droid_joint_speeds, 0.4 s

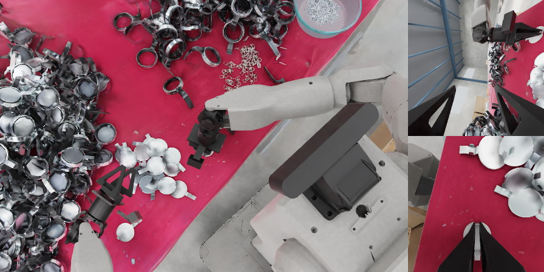R joints -25 -32 62 100 29 -28 73, 382 15 21, -14 30 -94, 91 41 -1, 8. L joints -1 57 -30 -91 -67 -53 -47, 457 224 196, 22 -96 16, -2 -17 -99, 76. Camera 157 208 1398, 18 -16 -97, -68 -73 -1

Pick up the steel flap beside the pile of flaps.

[0.03, 0.01, -0.17, 0.13, -0.21, -0.21, 0.11, 1.00, 0.10, 0.08, -0.19, 0.01, 0.05, 0.07, -0.06, 0.16]
